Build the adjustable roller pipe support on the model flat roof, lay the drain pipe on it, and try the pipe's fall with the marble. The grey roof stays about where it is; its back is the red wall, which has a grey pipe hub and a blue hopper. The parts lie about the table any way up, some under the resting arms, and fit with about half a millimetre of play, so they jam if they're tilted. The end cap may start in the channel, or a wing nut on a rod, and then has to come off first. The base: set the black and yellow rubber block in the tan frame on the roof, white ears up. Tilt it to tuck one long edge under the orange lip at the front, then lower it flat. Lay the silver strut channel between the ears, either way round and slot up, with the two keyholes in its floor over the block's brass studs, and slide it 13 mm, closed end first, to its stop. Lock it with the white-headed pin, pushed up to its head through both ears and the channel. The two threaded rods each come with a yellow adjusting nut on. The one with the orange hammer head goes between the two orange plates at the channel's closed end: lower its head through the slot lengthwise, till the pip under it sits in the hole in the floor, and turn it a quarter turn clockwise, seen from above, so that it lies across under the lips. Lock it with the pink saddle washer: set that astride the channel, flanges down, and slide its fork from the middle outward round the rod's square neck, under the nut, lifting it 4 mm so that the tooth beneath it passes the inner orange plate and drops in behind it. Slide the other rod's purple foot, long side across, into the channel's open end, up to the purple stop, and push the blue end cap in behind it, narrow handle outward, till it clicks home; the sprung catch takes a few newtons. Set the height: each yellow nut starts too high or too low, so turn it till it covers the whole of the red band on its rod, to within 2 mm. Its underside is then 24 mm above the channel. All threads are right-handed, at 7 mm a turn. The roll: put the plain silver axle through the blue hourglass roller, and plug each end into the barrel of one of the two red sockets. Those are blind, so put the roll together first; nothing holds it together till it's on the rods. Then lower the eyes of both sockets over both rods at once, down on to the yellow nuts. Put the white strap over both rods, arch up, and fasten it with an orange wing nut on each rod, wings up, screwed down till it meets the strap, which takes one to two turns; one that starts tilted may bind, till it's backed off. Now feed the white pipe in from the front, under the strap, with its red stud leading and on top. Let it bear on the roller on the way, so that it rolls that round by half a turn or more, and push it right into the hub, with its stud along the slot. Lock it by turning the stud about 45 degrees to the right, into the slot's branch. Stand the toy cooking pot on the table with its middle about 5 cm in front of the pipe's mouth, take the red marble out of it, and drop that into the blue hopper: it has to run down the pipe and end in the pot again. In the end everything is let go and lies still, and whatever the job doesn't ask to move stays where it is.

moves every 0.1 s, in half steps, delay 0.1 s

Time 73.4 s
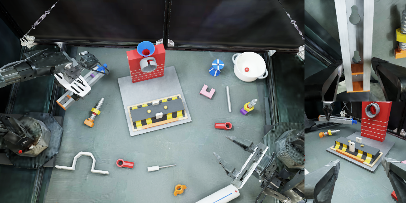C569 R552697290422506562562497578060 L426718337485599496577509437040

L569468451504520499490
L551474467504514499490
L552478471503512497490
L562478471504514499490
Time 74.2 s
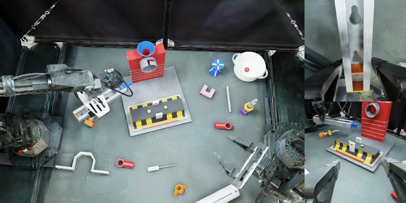C569 R552697290422506562562497578060 L445713324484599501564511424040

L583482476505516493490
L563484480503512494490
L564484488502512493490
L577482492503514492490
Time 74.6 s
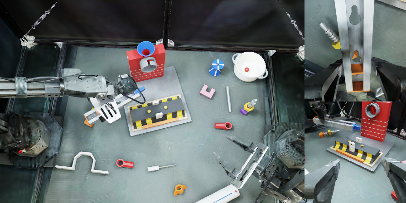C569 R552697290422506562562497578060 L455712321486599504557511419040

L591480490502518490490
L573482491500516492490
L574484498499516490490
L580486505498516491490
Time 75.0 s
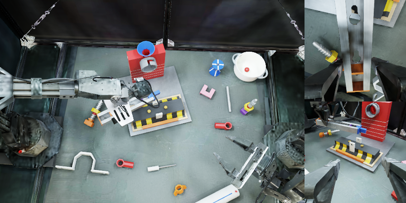C569 R552697290422506562562497578060 L468711320489599505549509413040

L593484507496518490490
L566486505498512491490
L566484510498512489490
L576484518496516487490
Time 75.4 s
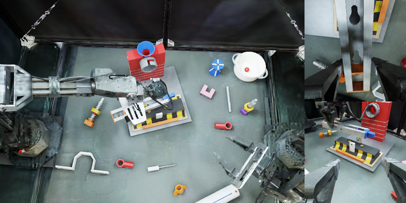C569 R552697290422506562562497578060 L480711321492600504540506409040

L587484524496518487490
L565484522498510489490
L557490521498508489490
L553494520498508489490
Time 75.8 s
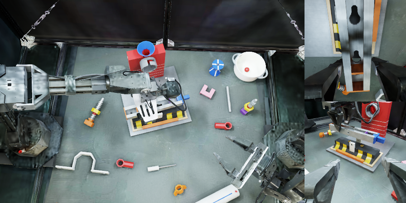C569 R552697290422506562562497578060 L490712324496600502531503405040

L553494520499506487490
L546490518499504487490
L531494513501502489490
L517496509500500494490
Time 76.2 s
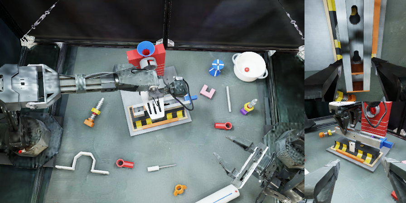C569 R552697290422506562562497578060 L496715326499600500527501404040

L510496505
L506498503
L503498503
L501500504500500497490
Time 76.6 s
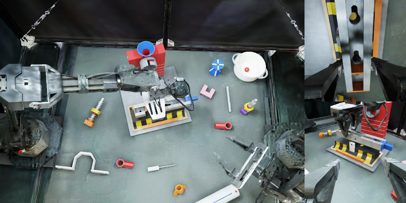C569 R552697290422506562562497578060 L496717326499600500527501404040

L501500501
L503494503
L503492503
L503492503
